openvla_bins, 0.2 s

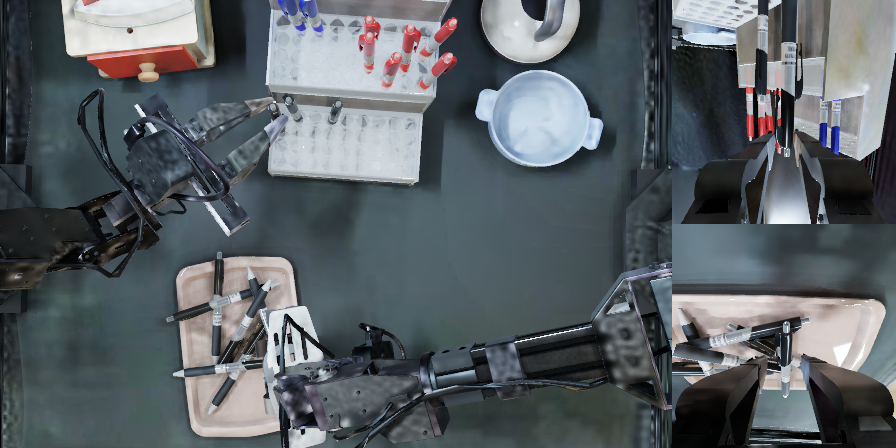R -81 171 796, -35 6 93, 13 99 -1, 26. L -66 -110 664, 80 -57 15, -58 -81 2, 13. Camera 852, 1 -2 -100

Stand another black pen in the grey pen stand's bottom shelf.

126 129 132 128 129 128 114 128 128 133 128 127 128 0
